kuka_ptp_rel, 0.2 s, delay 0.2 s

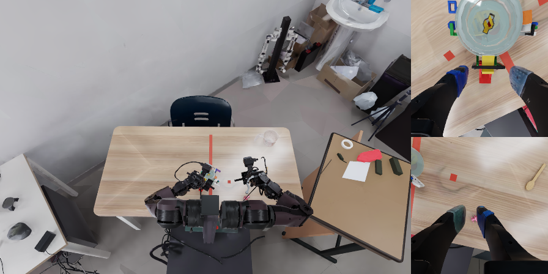R joints 15 68 -36 124 64 -30 -52, 259 -187 185, 41 10 -91, 25 -97 1, 12. L joints -28 -29 57 104 -33 25 70, 252 39 113, 31 -20 -93, -51 -86 2, 49. Camera -195 22 1337, 51 1 -86, 2 -100 0

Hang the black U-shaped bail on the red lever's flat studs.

L: PTP_REL {A1 -0.27, A2 -1.72, A3 -0.41, A4 4.77, A5 0.21, A6 1.84, A7 3.16}
L: GRIP(49.8)
